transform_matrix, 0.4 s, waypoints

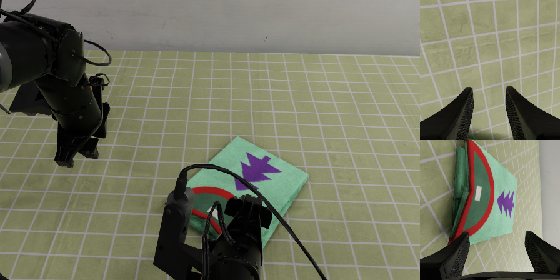R 269 -17 82, 82 -17 -55, 50 -24 83, 69. L 411 213 101, 26 3 -97, 95 -18 25, 32. Camera 21 30 514, 69 -1 -72, -1 -100 1
right matrix: 0.273 0.502 0.820 0.269 0.955 -0.241 -0.171 -0.017 0.112 0.831 -0.546 0.082; gripper: 0.069
left matrix: 0.163 0.953 0.257 0.411 0.984 -0.177 0.030 0.213 0.074 0.248 -0.966 0.101; gripper: 0.032

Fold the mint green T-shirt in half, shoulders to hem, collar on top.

right matrix: 0.275 0.520 0.809 0.271 0.960 -0.189 -0.205 -0.023 0.046 0.833 -0.551 0.086; gripper: 0.070
left gripper: 0.033
